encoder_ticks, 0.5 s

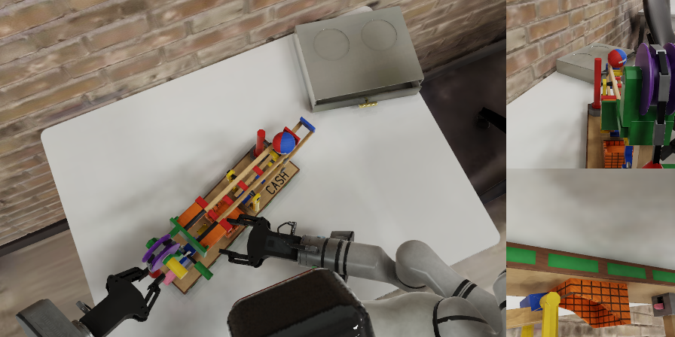R joints -25 111 -133 -93 -70 -26 -113, 245 17 91, 55 76 -34, -81 58 0, 51. L joints 21 -101 79 102 81 85 -94, 226 162 163, 36 -81 -47, -91 -41 1, 18. Camera 116 27 990, 25 -11 -96, -39 -92 0
1762,3313,529,989,1250,1751,758,51,2292,900,2943,3204,2971,3011,978,18

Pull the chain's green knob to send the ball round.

1762,3313,529,989,1250,1751,758,52,2287,919,2927,3289,2956,3006,885,0
